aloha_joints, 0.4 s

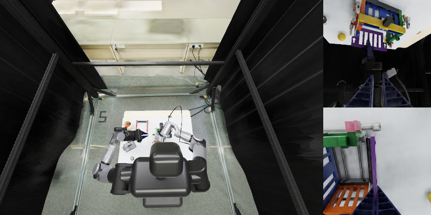R joints -53 -25 60 -83 -52 84 -15, 313 -55 95, 0 1 -100, -20 -98 -1, 4. L joints -6 45 -8 -108 90 68 -27, 313 120 228, 14 -75 -65, 97 23 -5, 16. Camera 40 -1 1440, 42 -1 -91, -2 -100 1
[-0.106, 0.780, -0.146, -1.884, 1.567, 1.184, -0.468, 0.15, -0.928, -0.440, 1.054, -1.456, -0.905, 1.467, -0.264, 0.04]

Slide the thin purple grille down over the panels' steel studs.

[-0.106, 0.780, -0.146, -1.884, 1.567, 1.184, -0.468, 0.15, -0.914, -0.396, 1.046, -1.392, -0.870, 1.454, -0.291, 0.00]
